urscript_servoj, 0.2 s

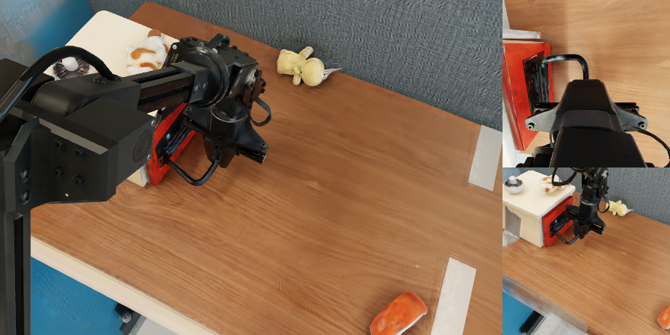R joints 3 25 12 11 50 -7, 355 43 43, 1 13 -99, 5 -99 -13, 7. Camera 28 -180 629, 47 26 -84, 49 -87 0
servoj([0.0584, 0.4378, 0.2044, 0.1987, 0.8806, -0.1214])
rq_move(222)

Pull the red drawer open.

servoj([-0.0459, 0.4388, 0.1992, 0.1865, 0.8965, -0.1990])
rq_move(255)
